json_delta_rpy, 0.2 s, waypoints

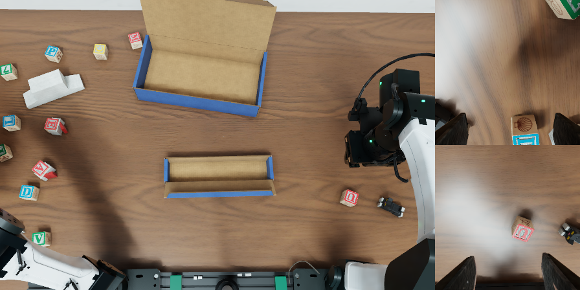R 260 -281 164, 0 0 -100, 3 -100 0, 49. L 208 551 77, 1 0 -100, 98 -21 1, 63. Camera 40 41 903, 32 -2 -95, 0 -100 2

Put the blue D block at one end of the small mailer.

{"right": {"position": {"x": -0.1, "y": 0.0, "z": -0.1}, "grip": 0.54}, "left": {"position": {"x": 2.2, "y": -3.1, "z": 2.6}, "rotation": {"roll": 0.1, "pitch": -0.2, "yaw": 0.1}, "grip": 0.68}}
